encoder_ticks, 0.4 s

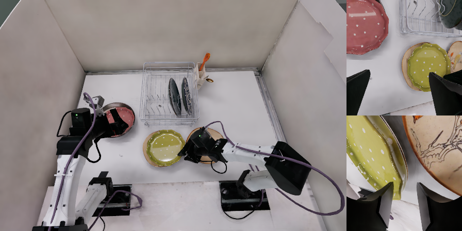R joints 50 76 30 -8 -3 80, 164 -44 52, 34 47 -81, -37 -72 -58, 38. L joints -2 47 53 -45 17 -15, 236 242 234, 73 -31 -61, -7 -92 39, 90. Camera -163 12 968, 52 -1 -86, -3 -100 -1
2618,2914,2390,1955,2017,2953,38,2027,2583,2653,1531,2237,1872,90

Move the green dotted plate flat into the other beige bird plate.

2622,2960,2420,1949,2021,2956,38,2027,2583,2653,1531,2237,1872,90
